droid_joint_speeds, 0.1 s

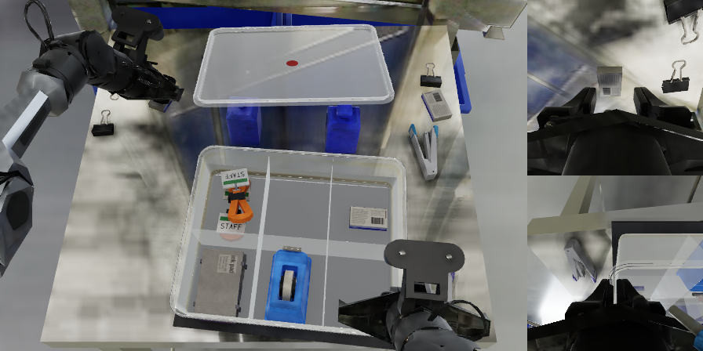R joints 67 76 -33 -44 50 99, 193 -146 66, 56 -4 -83, 7 100 0, 3. L joints -5 129 -101 -14 40 25, 547 220 31, 47 -18 -86, 37 93 1, 47. Camera 7 -14 705, 49 6 -87, 4 -100 -5

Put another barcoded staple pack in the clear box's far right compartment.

[0.00, 0.00, 0.00, 0.00, 0.00, 0.00, 1.00, 0.01, 0.03, 0.09, -0.03, -0.12, 0.05, 0.37]
